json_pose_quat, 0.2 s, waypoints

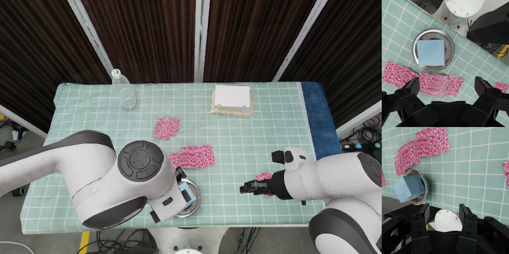R 334 -157 174, -6 50 -86, 9 -86 -51, 47. L 299 102 213, 0 0 -100, -64 77 0, 85. Camera 214 13 892, 39 5 -92, 12 -99 0
{"right": {"position": [0.334, -0.157, 0.174], "rotation": [0.261, -0.964, -0.050, 0.015], "gripper": 0.047}, "left": {"position": [0.299, 0.102, 0.213], "rotation": [0.000, -0.340, 0.940, 0.001], "gripper": 0.085}}

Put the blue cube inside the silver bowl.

{"done": true}
